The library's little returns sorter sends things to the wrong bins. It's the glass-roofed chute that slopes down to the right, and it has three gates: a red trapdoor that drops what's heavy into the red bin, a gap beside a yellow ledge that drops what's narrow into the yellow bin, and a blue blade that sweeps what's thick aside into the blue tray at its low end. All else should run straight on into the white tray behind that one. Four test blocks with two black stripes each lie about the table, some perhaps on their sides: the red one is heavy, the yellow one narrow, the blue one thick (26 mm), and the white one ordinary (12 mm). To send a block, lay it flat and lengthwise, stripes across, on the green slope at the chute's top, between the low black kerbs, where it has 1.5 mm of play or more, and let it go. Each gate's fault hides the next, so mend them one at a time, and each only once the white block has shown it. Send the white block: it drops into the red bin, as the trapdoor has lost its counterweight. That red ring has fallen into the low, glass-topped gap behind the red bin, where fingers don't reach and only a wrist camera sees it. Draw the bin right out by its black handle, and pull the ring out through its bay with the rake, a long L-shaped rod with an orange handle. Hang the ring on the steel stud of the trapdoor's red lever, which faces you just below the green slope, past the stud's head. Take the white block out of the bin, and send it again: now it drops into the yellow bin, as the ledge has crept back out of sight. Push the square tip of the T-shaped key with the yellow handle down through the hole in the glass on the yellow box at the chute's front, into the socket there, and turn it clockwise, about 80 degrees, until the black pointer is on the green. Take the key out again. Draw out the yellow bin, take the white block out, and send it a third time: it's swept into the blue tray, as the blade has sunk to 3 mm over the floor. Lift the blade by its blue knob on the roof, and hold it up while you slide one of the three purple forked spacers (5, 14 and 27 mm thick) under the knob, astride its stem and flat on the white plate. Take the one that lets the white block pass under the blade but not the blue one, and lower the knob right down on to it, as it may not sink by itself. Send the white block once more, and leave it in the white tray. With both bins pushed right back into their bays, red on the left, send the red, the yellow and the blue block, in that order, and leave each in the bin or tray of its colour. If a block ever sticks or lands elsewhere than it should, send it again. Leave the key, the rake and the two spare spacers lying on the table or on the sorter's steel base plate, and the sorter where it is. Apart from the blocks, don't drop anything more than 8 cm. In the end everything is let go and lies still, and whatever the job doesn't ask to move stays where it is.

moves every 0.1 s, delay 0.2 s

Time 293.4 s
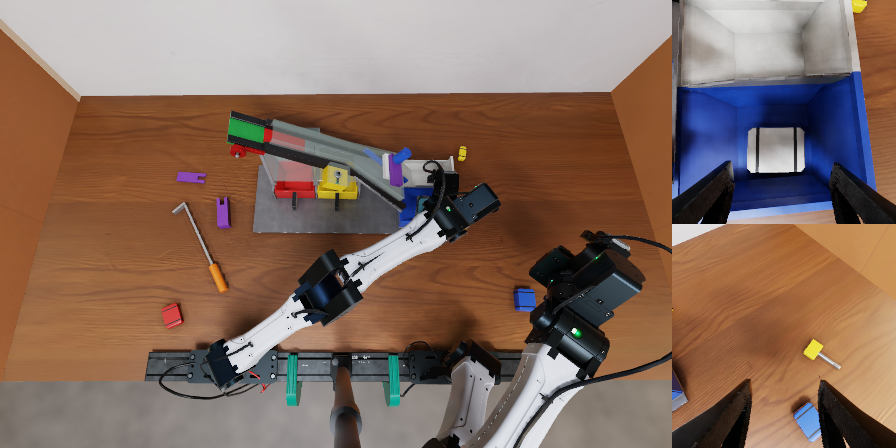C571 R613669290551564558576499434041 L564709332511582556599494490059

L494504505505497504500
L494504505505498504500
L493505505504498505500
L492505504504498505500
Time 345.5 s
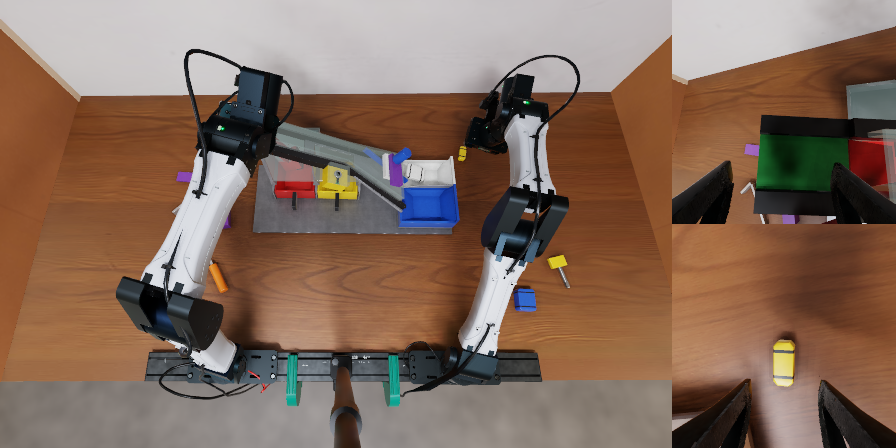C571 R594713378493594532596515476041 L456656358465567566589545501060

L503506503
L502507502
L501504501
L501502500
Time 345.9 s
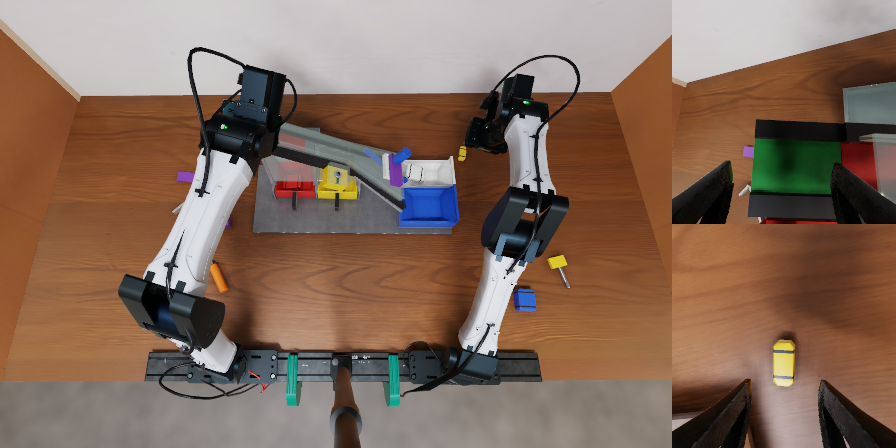C571 R594713378493594532596515476041 L457655358466567566589545500060

L500501500
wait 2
R498509502500499500500
R497517504500498500500
R497518503
R495522500498497501500
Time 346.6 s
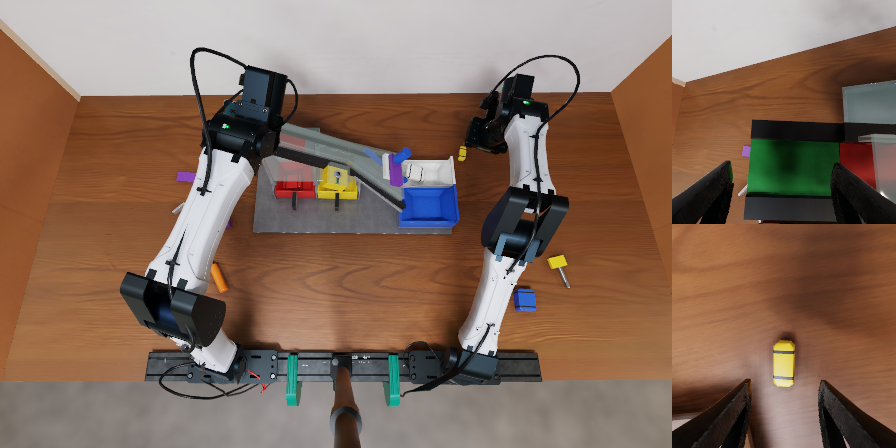C571 R594714379494594533596515477041 L458656359466567566589545500060

R494521500498497501500
R493521500498497501500
R493520499498497501500
R493516498498497501500
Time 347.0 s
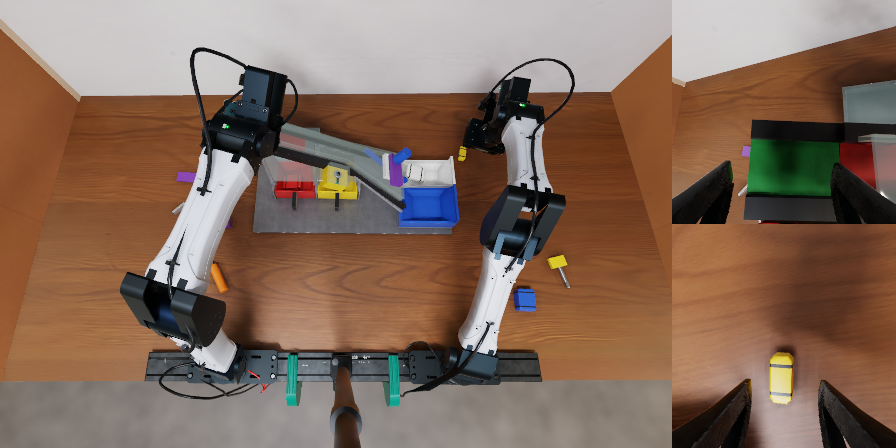C571 R594717380494594534596515477041 L458656359466567566589545500060

R494516498498497501500
R494517498498498501500
R494519498
R494518497498498501500
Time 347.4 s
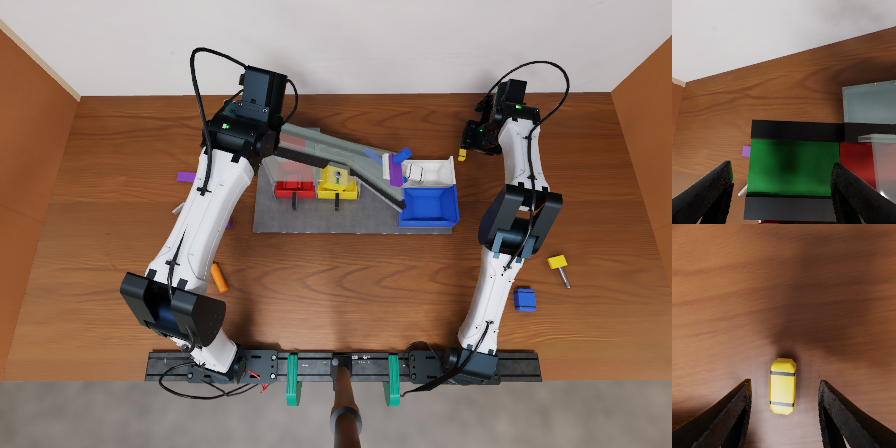C571 R594720381493594534596515478041 L458656359466567566589545500060

R494516495497498501500
R494515494497498501500
R495514494497498501500
R495513494497498501500
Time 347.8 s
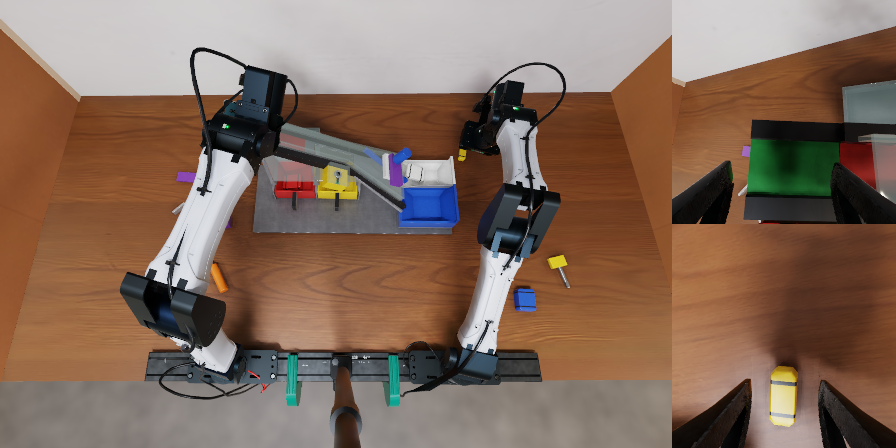C571 R594721382493594534597515479041 L458656359466567566589545500060

R495512494497498501500
R495512494497499501500
R496511495
R497506497
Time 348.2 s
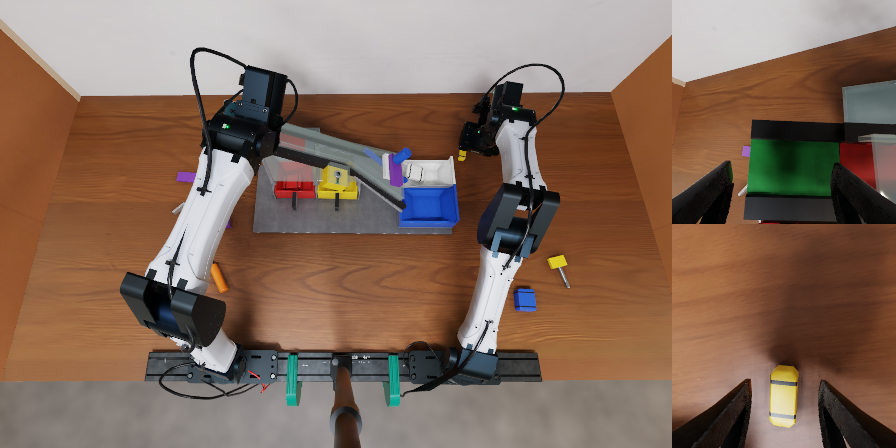C571 R593723381493594533597515479041 L458656359466567566589545500060

R498503499
hold
hold
hold
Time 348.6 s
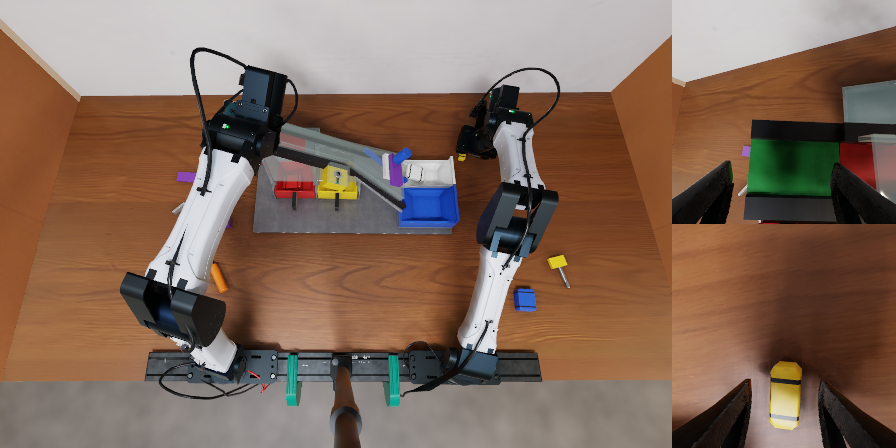C571 R592725380493595532597514479041 L458656359466567566589545500060

R500499500500500501460
R500499500500500500460
R500499500500500500483
R500499500500500500483
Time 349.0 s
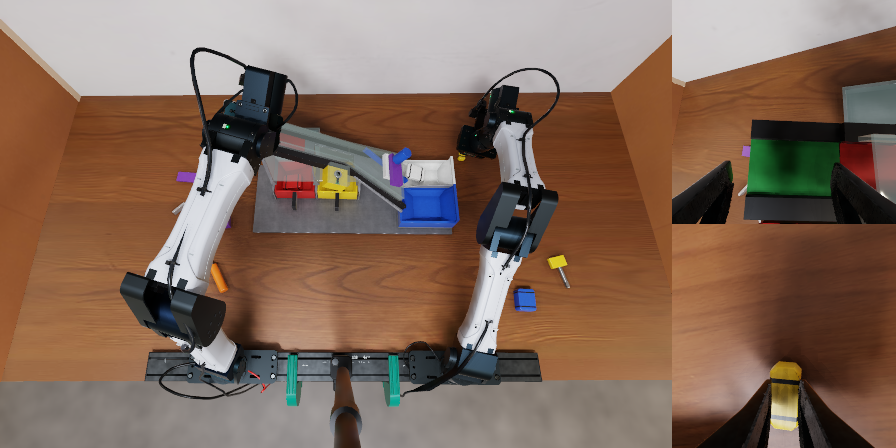C571 R592725380492595532597515479017 L458656359466567566589545500060

R500499500500500500483
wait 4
R499486500
R498472499501499500490
R490454504505498498490
R482438510510497497490
R470424512514495496490
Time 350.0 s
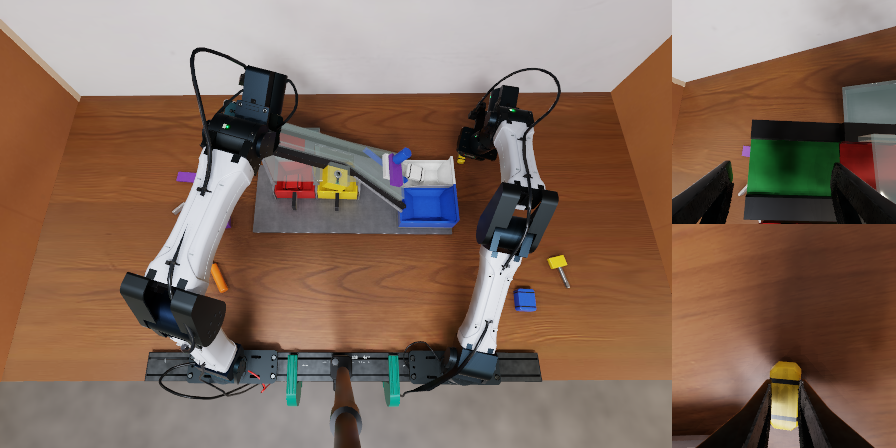C571 R592725378491596528597515479017 L458656359466567566589545500060

R478427513514497496490
R476423510515497495490
R473428503514497494490
R466427499514497494490
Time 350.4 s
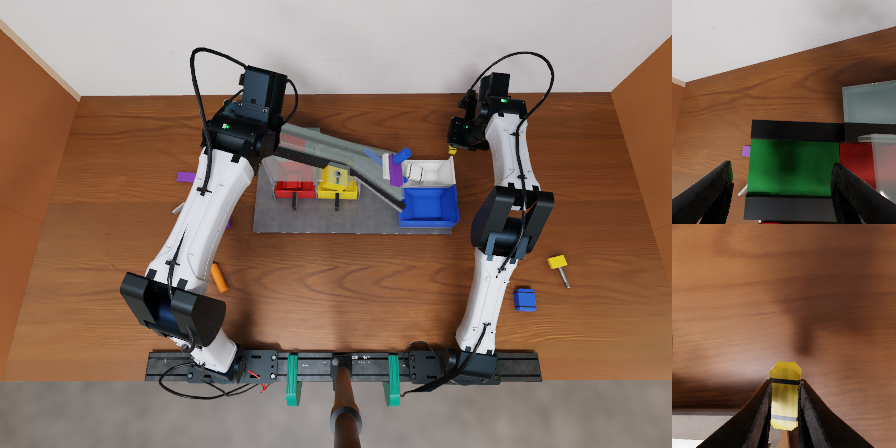C571 R581712380490594533598515487017 L458656359466567566589545500060

R459423495516496495490
R458423492516497496490
R461427485515497496490
R463430482514497496490
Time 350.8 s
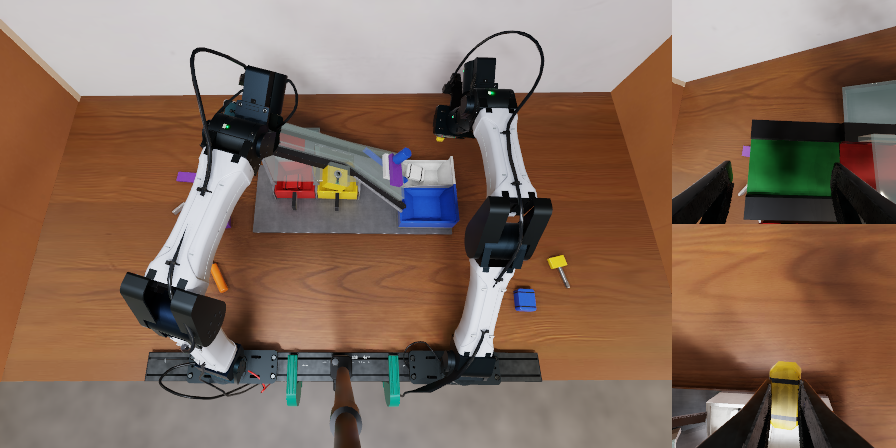C571 R570699380490591541599513495017 L458656359466567566589545500060

R463434477513496497490
R462436475513496498490
R462439470513495498490
R462441467513494499490
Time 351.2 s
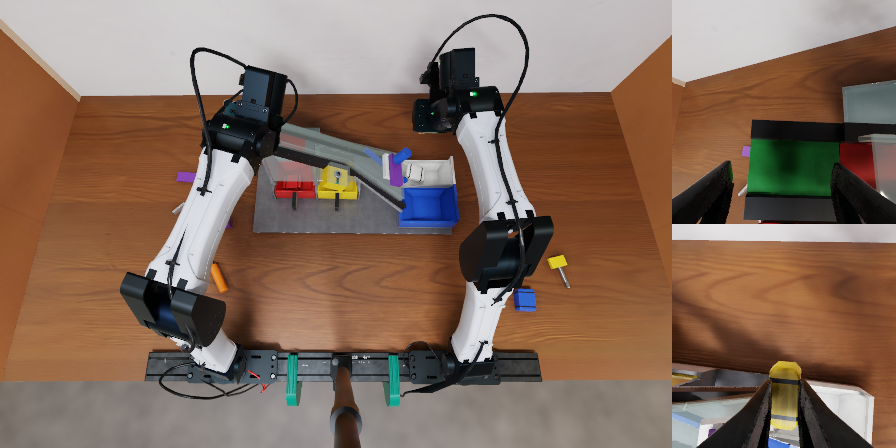C571 R551680374488586550599510507017 L458656359466567566589545500060

R469448467511495499490
R475454470509496499490
R480461472508496499490
R490471479506499499490
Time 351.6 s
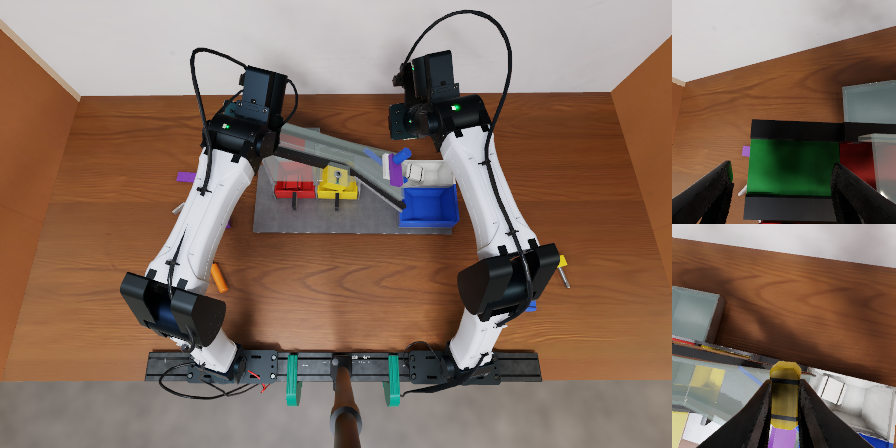C571 R537668365483582555598509518017 L458656359466567565589545500060

R490473476505498499490
R487472472505496499490
R482469466506494499490
R488470474506496500490
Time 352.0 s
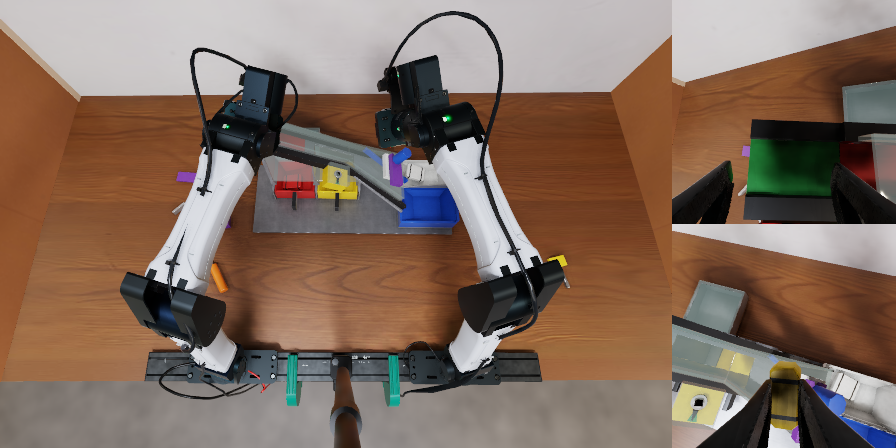C571 R528662358479580556596508526017 L458656359466567565589545500060

R490472472506495500490
R489477469505494499490
R483477463504492498490
R489477472505494499490
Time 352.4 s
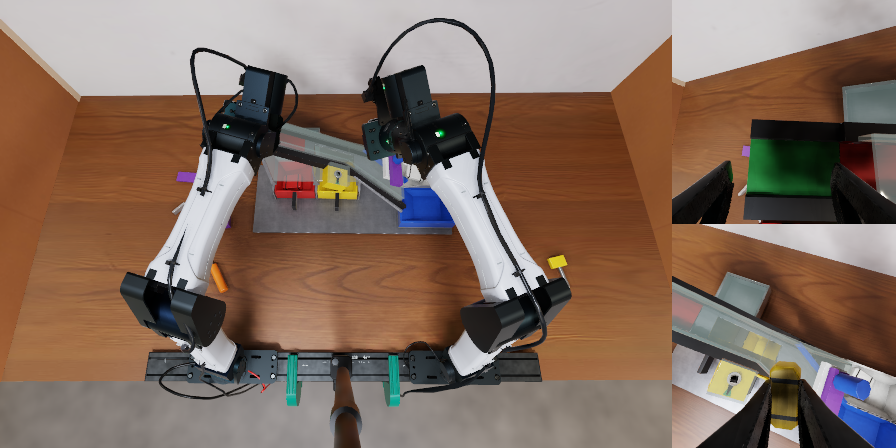C571 R521658349474579555594507533017 L458656359466567565589545500060

R491479472505493499490
R491482468503492498490
R485483461503489498490
R491482471504492499490
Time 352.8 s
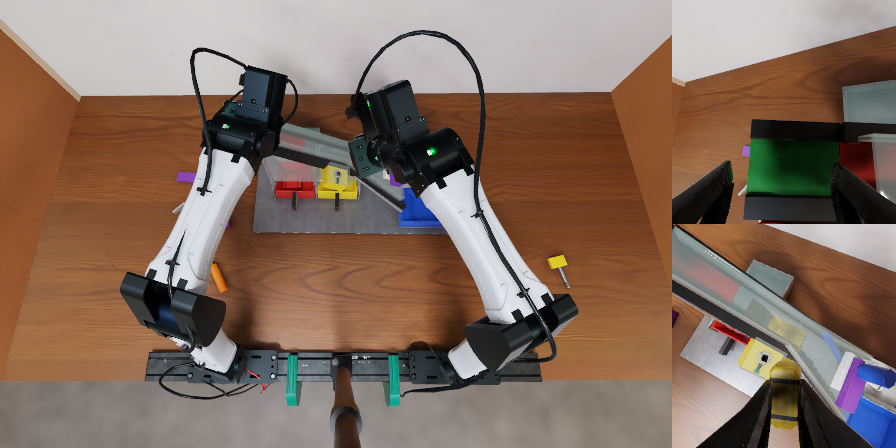C571 R514656340470580552590506543017 L458656359466567565589545500060

R493485470503492499490
R492488466502491499490
R487491458501487498490
R487492456500486498490
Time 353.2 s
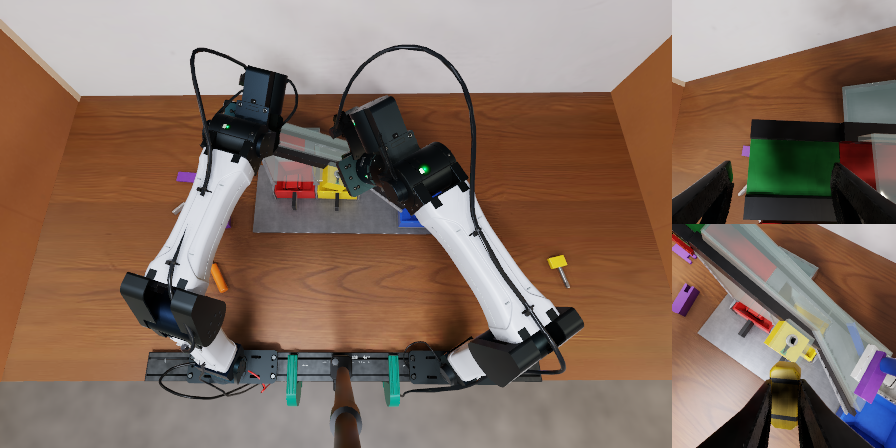C571 R509655332467581549586504551017 L458656359466567565589545500060

R488493456500485498490
R489495460500485498490
R490499460499485498490
R490502460498484498490
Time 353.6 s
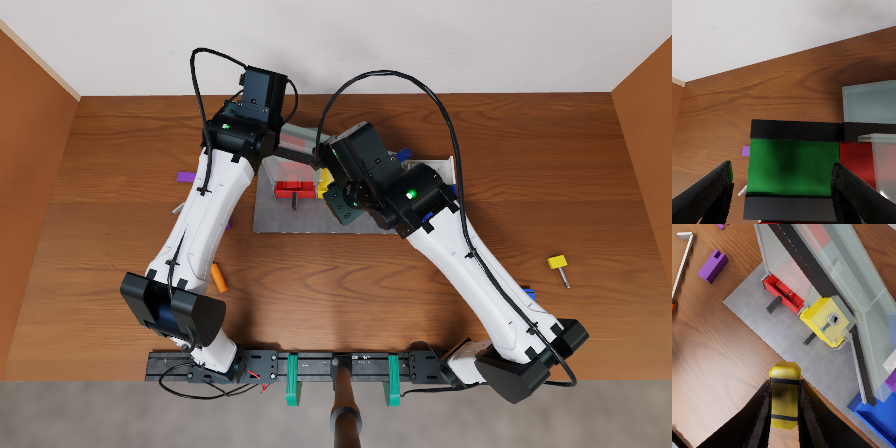C571 R502657317463585539576503565017 L458656359466567565589545500060

R492502464498486498490
R492505466497485498490
R493510466496484497490
R494509470497486498490
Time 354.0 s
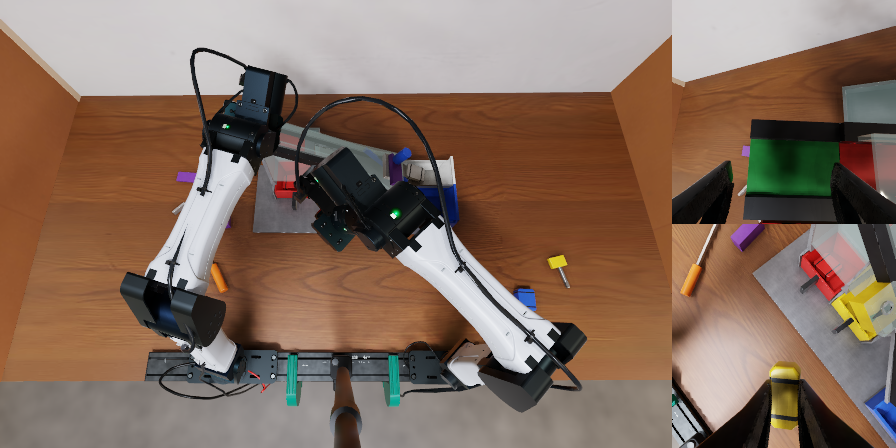C571 R498661307462588529565503576017 L458656359466567565589545500060

R493515475496487498490
R493522479495487497490
R492525482495488497490
R491532490495490497490
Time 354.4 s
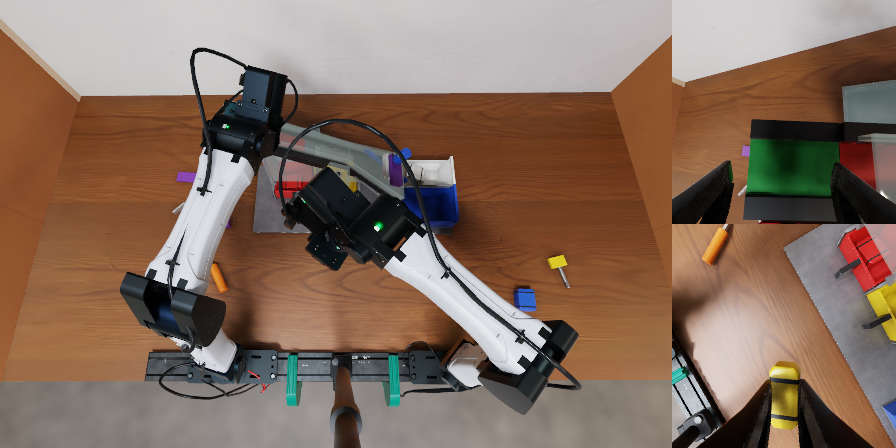C571 R495668297463592516552506585017 L458656359466567565589545500060

R491537496495492497490
R493540499495493497490
R495540504496495498490
R498539509497498499490
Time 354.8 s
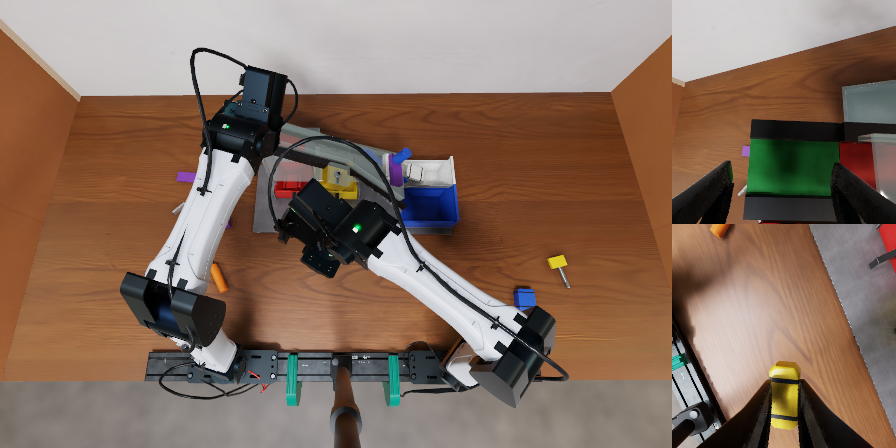C571 R491679294466594507543509590017 L458656359466567565589545500060

R500538512497499499490
R503526509
R505525514498502500490
R506527518499504501490
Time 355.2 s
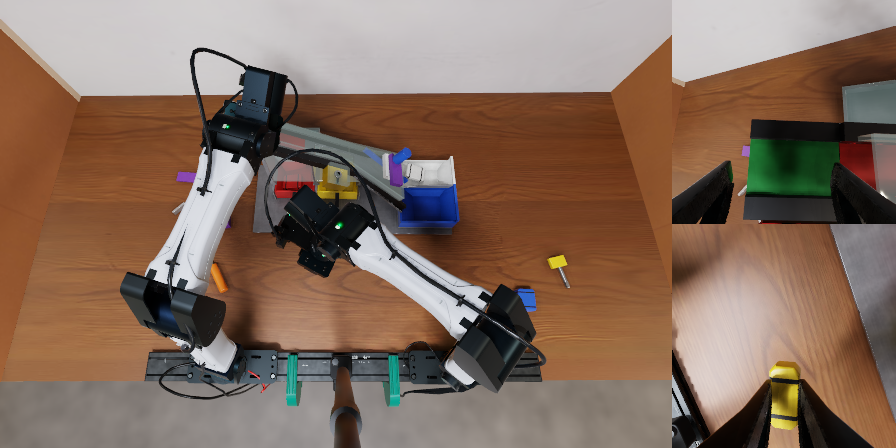C571 R489693296468595502540512591017 L458656359466567565589545500060

R508535521499505500490
R509528514498504499490
R510527514499504499490
R510527517500504500490
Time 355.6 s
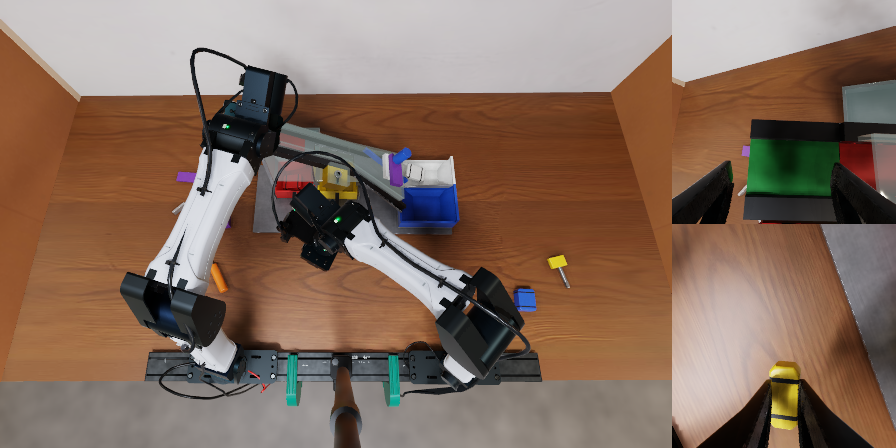C571 R490703301468595502543513590017 L458656359466567565589545500060

R512531519500505500490
R513526514499504499490
R511521511499504500490
R508517510500503501490
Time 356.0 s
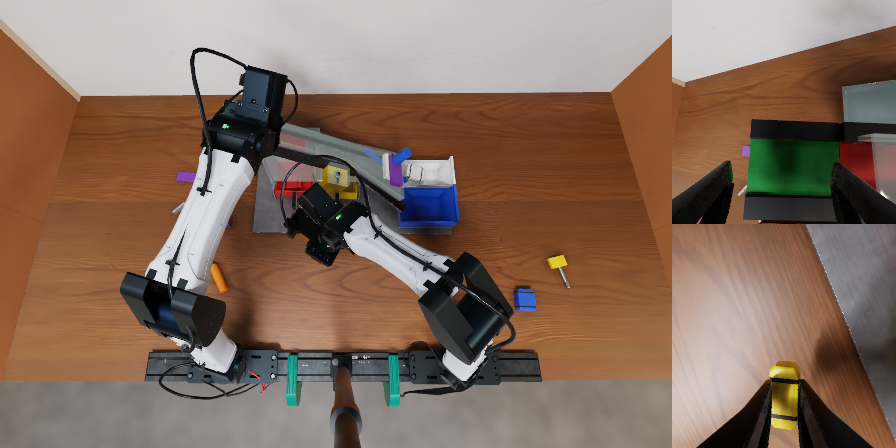C571 R492713305469595503546513588017 L458656359466567565589545500060

R509517509500503500490
R509516507499503500490
R508512507
R507508507
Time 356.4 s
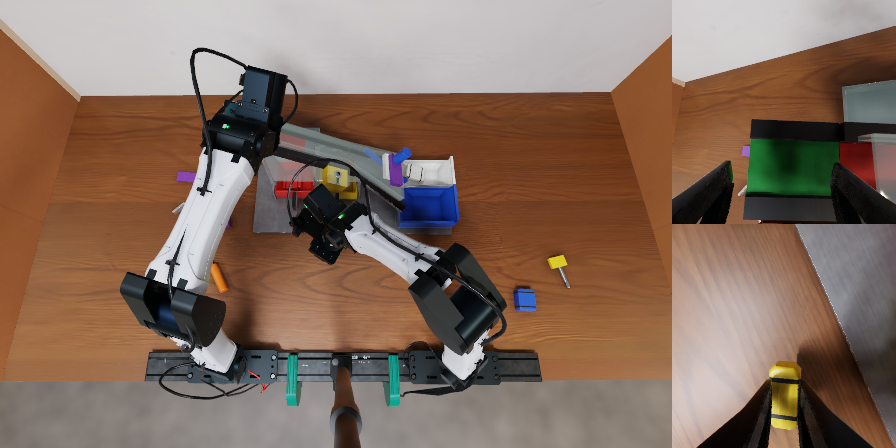C571 R493719308469595503548513587017 L458656359466567565589545500060

R506507505
R505507504
R505508503
R505509503
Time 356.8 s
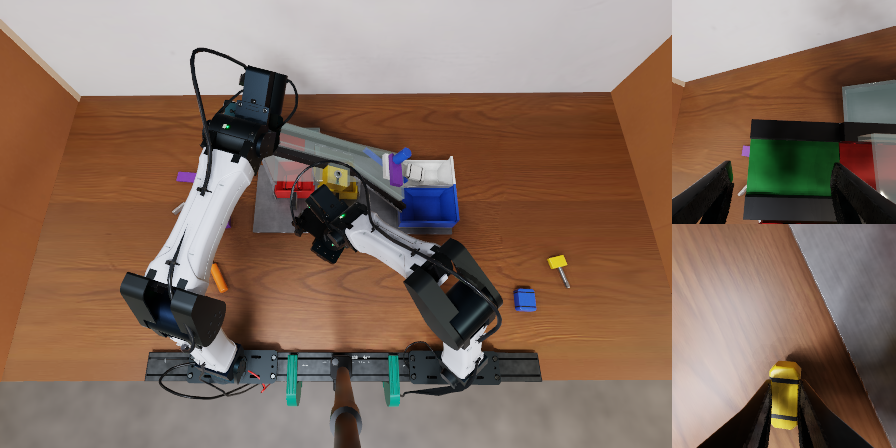C571 R494722309469595503548513587017 L458656359466567565589545500060

R505508504
R506505504
R506502503
R506502503
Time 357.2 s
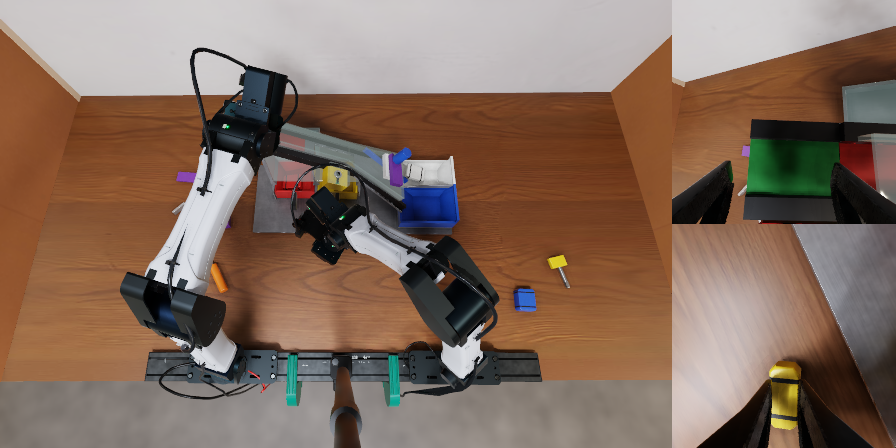C571 R494725309469595503548513587017 L458656359466567565589545500060

R506502503
R506502503
R506502503
R506502503
R505502503
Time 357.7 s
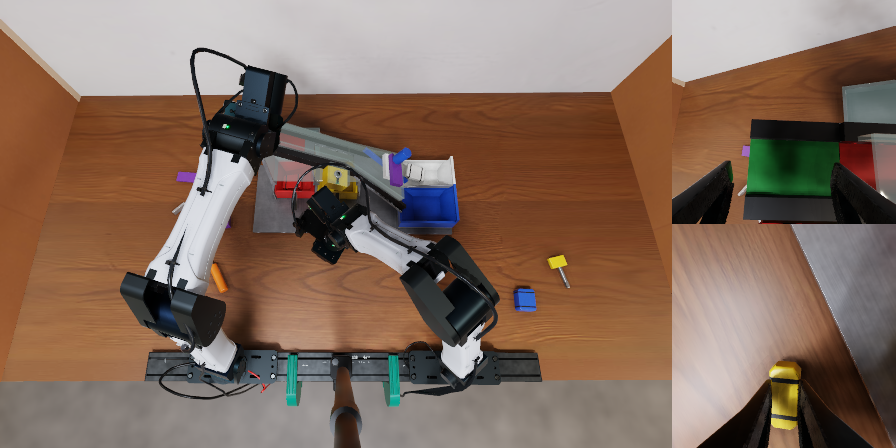C571 R494725309468595503548514586017 L458656359466567565589545500060

R505502502
R504502502
R504502502
R504501502
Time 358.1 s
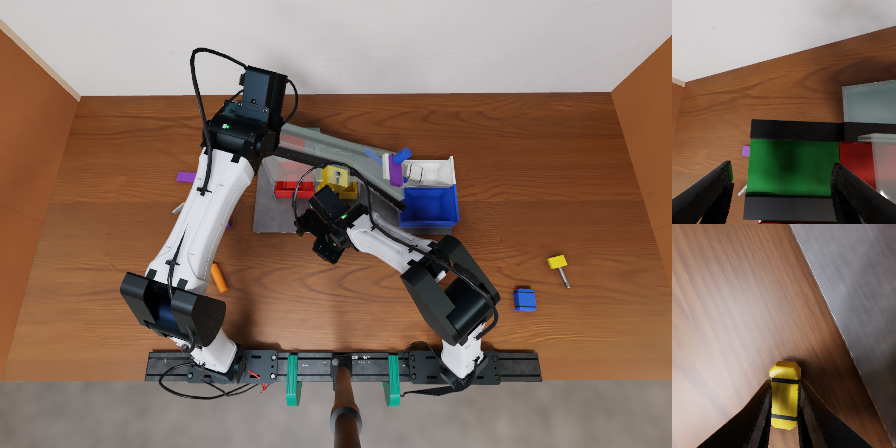C571 R494725309466594502548516586017 L458656359466567565589545500060

R504502502
R504502502
R504502501
R504502501
R504502502
R504502502
R504502502501501498520
R504501502501501498520
R504501501501501498516
R496496501
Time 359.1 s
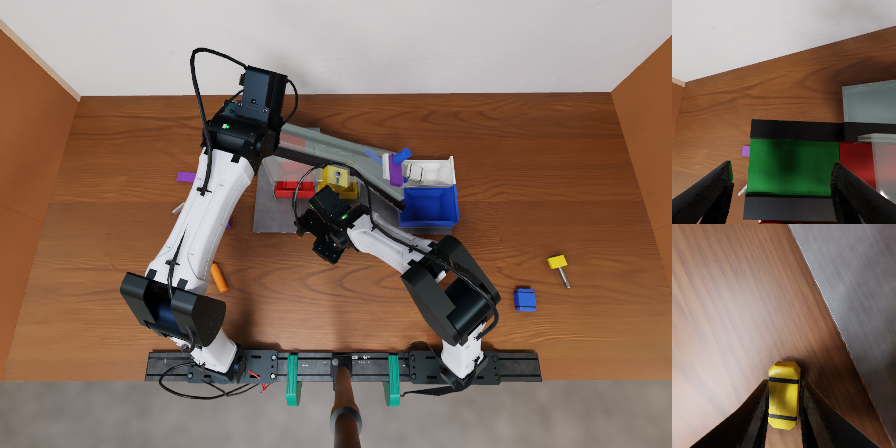C571 R494725309466594502548515586020 L458656359466567565589545500060

R494496499
R493496499
R494496499
R494496499
R494496499
R494496499
R495496500
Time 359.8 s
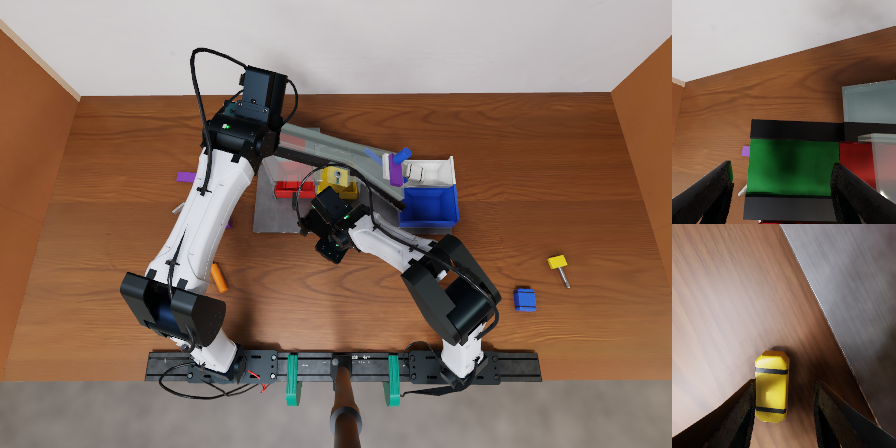C571 R497726310470595504550512586036 L458656359466567565589545500060

R496496501
R497496502
R498497502
R499498501
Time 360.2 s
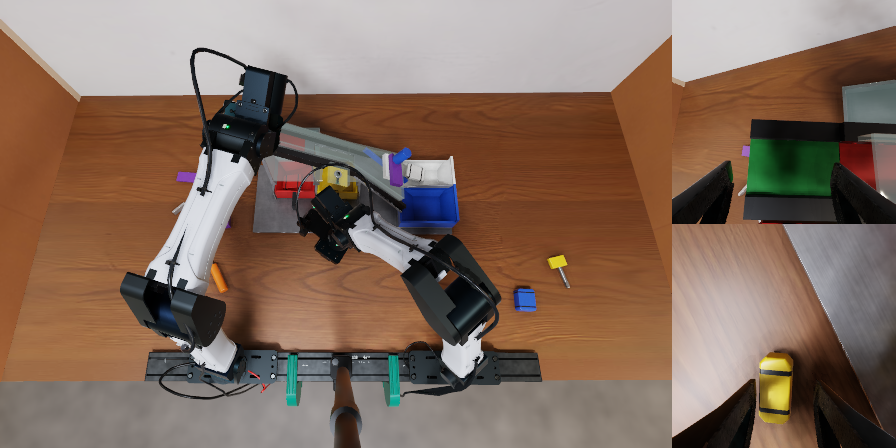C571 R496726310469595503550513586036 L458656359466567565589545500060

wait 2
R505487500500501500500 L508494489499503497500
R510475499 L517488478498507494500
R508473501502502501500 L518486477499507494500
R511463503504503503500 L524486474501509492500
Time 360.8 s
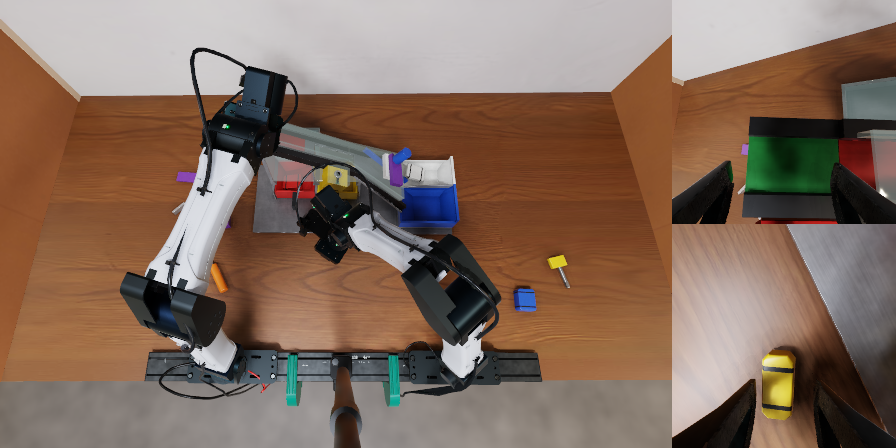C571 R497725308471596501550514585036 L458657357467569564589545498060

R519460501504505503500 L525494470500509491500
R526460499504506502500 L527501467499510490500
R530463495503507502500 L527509470499510490505
R535470488501507500500 L527515473500509489505
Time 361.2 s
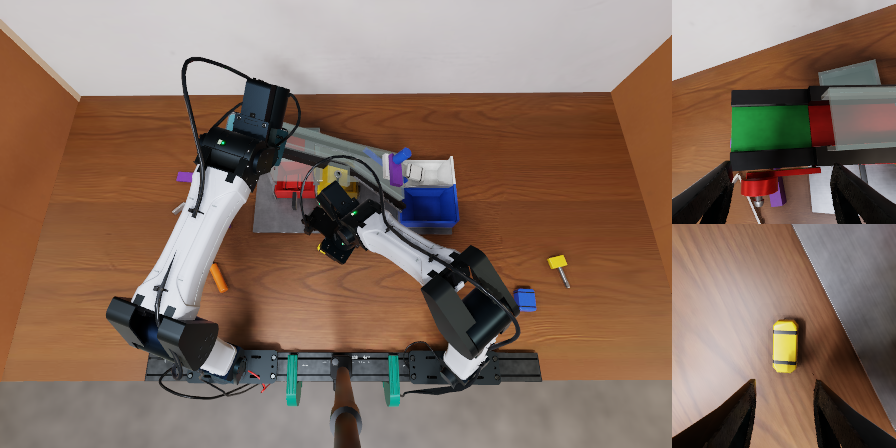C571 R500715307470595503552514584036 L463655348477572565591540489060

R537474486500507499500 L526520474499508490500
R528483490500505499500 L520515480499506492500
R527482491500505500500 L518516482499505493500
R531482488499506499500 L518520483500505492500
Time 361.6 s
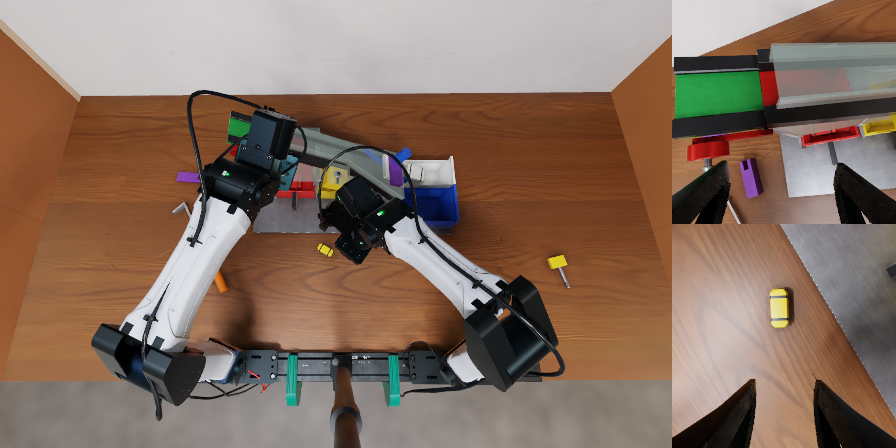C571 R508704305469595506557513581036 L469661340487575565592533480064

R536476486500507499500 L520527479500506492500
R526481490501505500500 L516519484500505493500
R526482490501504500500 L515520484499505494500
R530483488499505499500 L516521484500505493500
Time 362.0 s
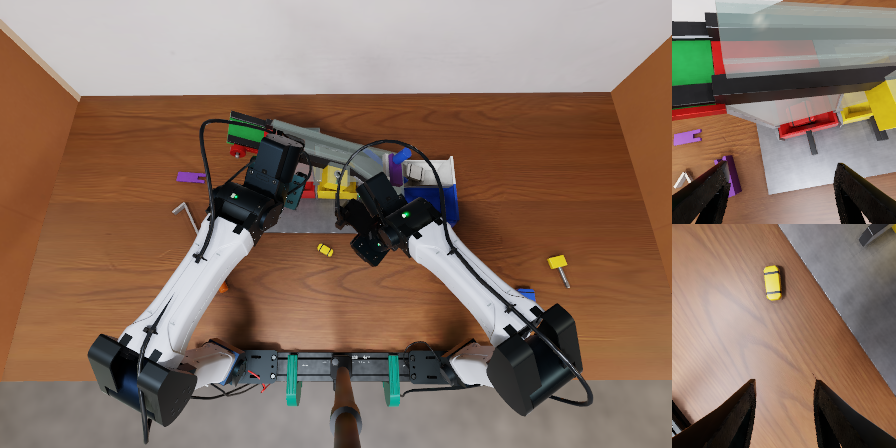C571 R517695302470595508562513577036 L474670334496576565593527474064

R534476487500505500500 L518528480499506493500
R523480492502503501500 L515520485499505494500
R520479495503502501500 L516521485499505494505
R521477494503503501500 L517524484500505493505
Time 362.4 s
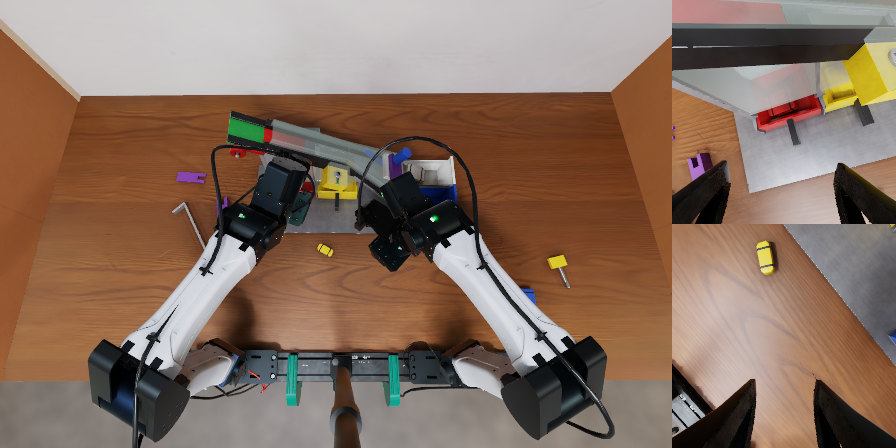C571 R527688298471595508567514572036 L478679329503577564592523469064

R525472494504504501500 L518531479499505493500
R516477498505502502500 L519533478498506493500
R507487502504500501500 L519533478498506492500
R502496501 L519532478498506492500
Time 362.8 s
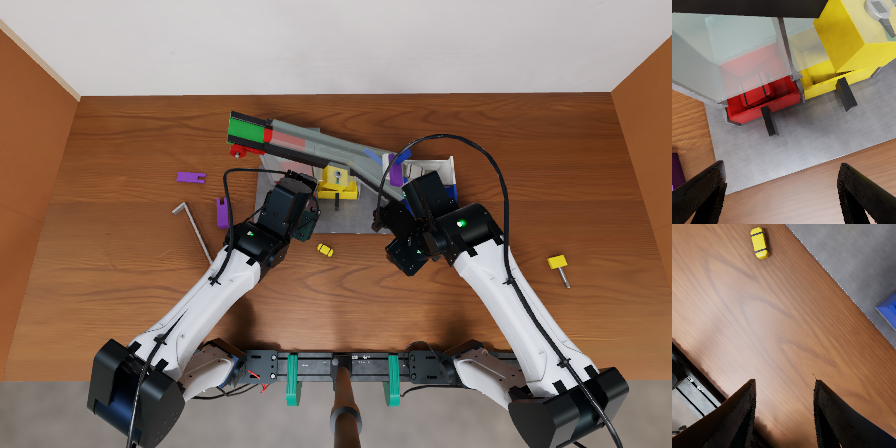C571 R534682295472596509571514569036 L481689324509577563591518464068

R502498501 L520532477498506492500
R502498501 L520529478498506492500
R502498501 L518526479497506493500
R502498501 L515521483497505494500
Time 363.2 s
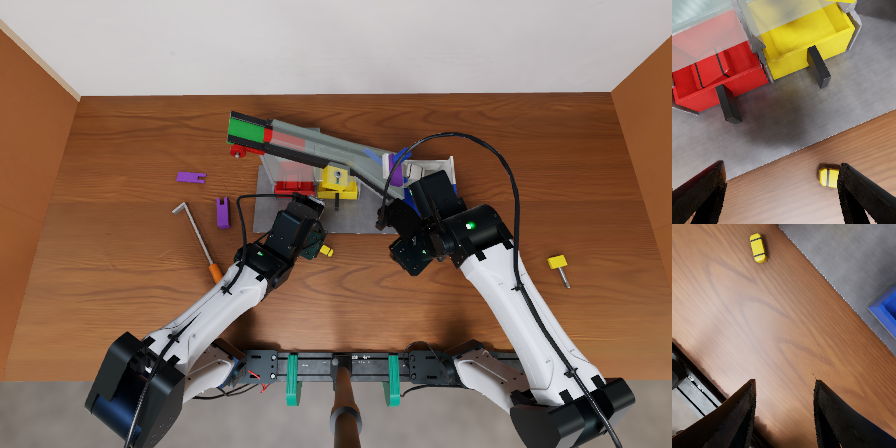C571 R534680295471595510571514569036 L486701318518577562590512458068

R502499501 L514517486498504495500
L512516487498504496500
L510516488497503497500
L509515489497503497500
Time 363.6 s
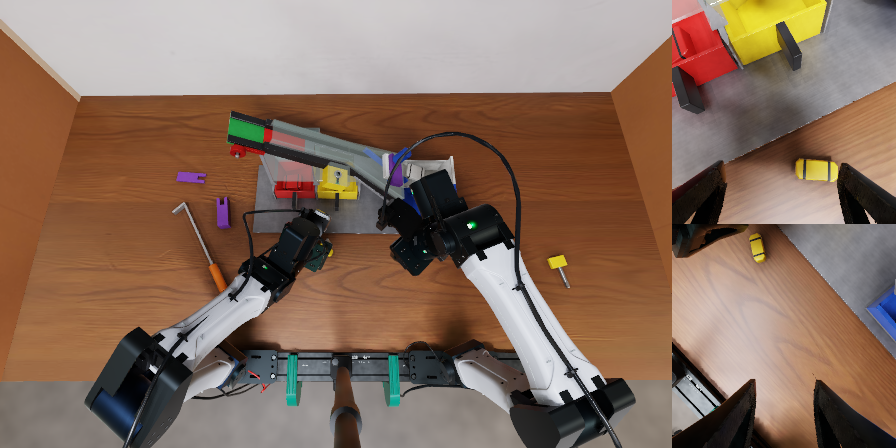C571 R535680295471595511571513570036 L490707313526576560588507453068

L509512491497502497500
L508511491497502497500
L508511492497502498500
L508511492498502498500
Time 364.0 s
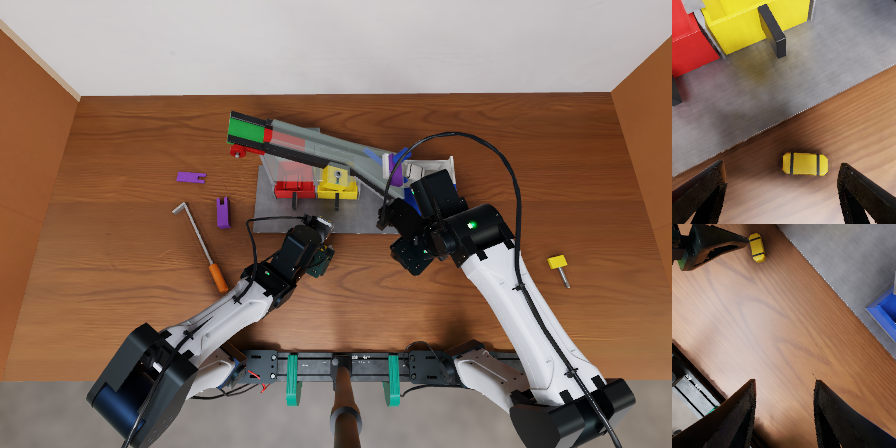C571 R535680295471595511570513570036 L492711311528576559587505451068

L508511492498502498500
L506508494498501498500
L505506495
L505504496
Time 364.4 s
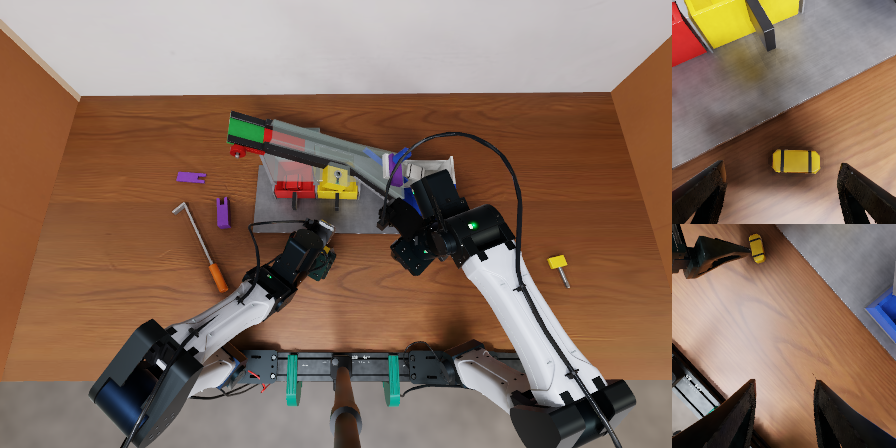C571 R535680295471595511570513570036 L493713309531575558586504450068

L504504497
L504504497
L504504497
L503503497
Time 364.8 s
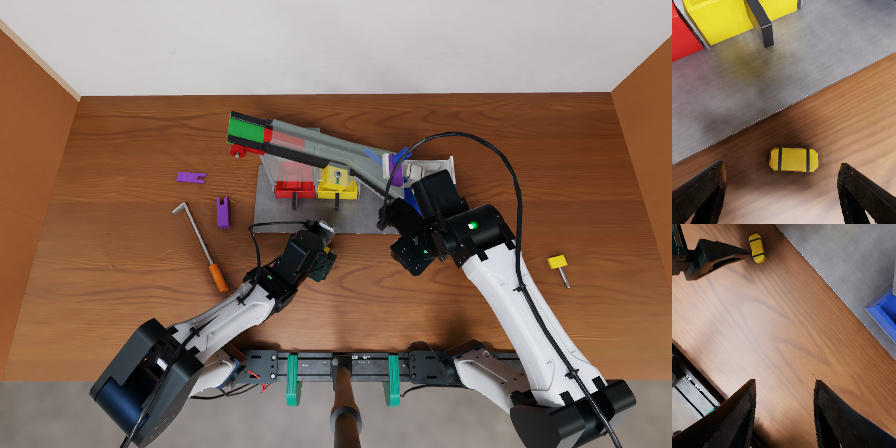C571 R535680295471595511570513570036 L493713309531575558586503450068

L502502498
hold
hold
hold
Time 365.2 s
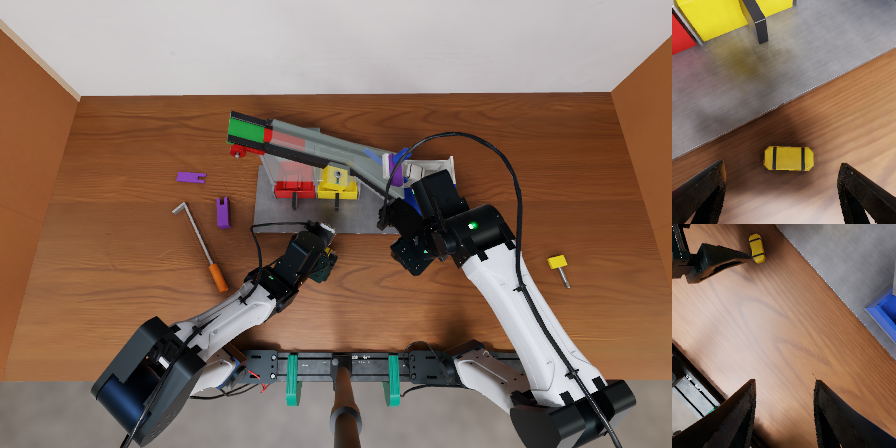C571 R535680295471595511570513570036 L494714308532576557586502449068

hold
L502508502500501500500
L504515503
L502516500
L501515499
